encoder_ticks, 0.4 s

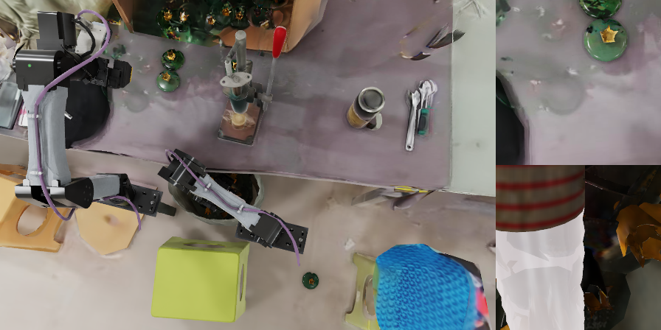R joints 71 175 67 13 14 1, 119 -17 105, 20 -16 -97, 92 -31 25, 93. L joints 13 78 97 -82 7 12, 282 270 746, 46 -2 -89, -3 -100 1, 93. Camera -29 -164 1573, 19 5 -98, 24 -97 0
2851,4041,2808,2198,2207,2054,93,2190,2936,3147,1113,2129,2187,93

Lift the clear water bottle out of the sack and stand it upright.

2897,4169,2925,2196,2236,2103,93,2190,2936,3147,1113,2129,2187,93
